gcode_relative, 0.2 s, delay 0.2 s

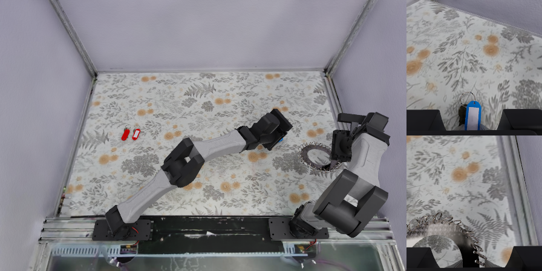R 218 -454 118, 41 -6 -91, -17 -99 -1, 29. L 348 -272 23, 40 -70 -59, -87 -50 0, 19. Camera -171 6 974, 50 1 -87, -1 -100 -2

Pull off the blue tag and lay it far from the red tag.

T1 G91 G1 X-0.2 Y0.0 Z-0.3 A0.0 B0.0 C0.0 S0.0
T2 G91 G1 X-0.6 Y-0.4 Z1.2 A-0.1 B-0.2 C-0.2 S0.0
